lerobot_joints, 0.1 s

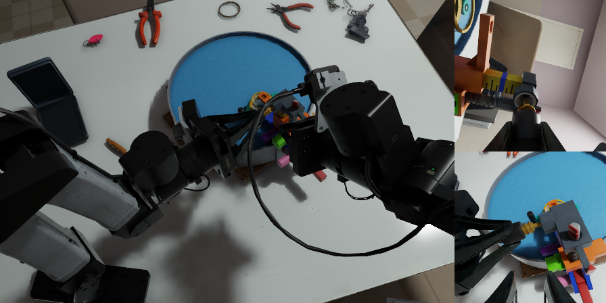R joints 54 68 47 -15 9 25, 235 -19 204, 60 55 -58, 51 -82 -25, 22. L joints -42 90 11 79 5 -104, 266 47 166, 69 -72 -1, 19 17 97, 20. Camera -88 -1 737, 46 12 -88, 13 -99 -7
{"right_j1.pos": 54.4, "right_j2.pos": 67.8, "right_j3.pos": 46.8, "right_j4.pos": -14.7, "right_j5.pos": 9.3, "right_j6.pos": 25.0, "right_grip.pos": 22, "left_j1.pos": -41.5, "left_j2.pos": 90.0, "left_j3.pos": 10.8, "left_j4.pos": 78.6, "left_j5.pos": 4.6, "left_j6.pos": -104.4, "left_grip.pos": 20}

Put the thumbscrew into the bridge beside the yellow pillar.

{"right_j1.pos": 54.4, "right_j2.pos": 67.8, "right_j3.pos": 46.8, "right_j4.pos": -14.7, "right_j5.pos": 9.3, "right_j6.pos": 25.0, "right_grip.pos": 22, "left_j1.pos": -41.2, "left_j2.pos": 92.3, "left_j3.pos": 12.2, "left_j4.pos": 79.4, "left_j5.pos": 5.4, "left_j6.pos": -104.6, "left_grip.pos": 14}
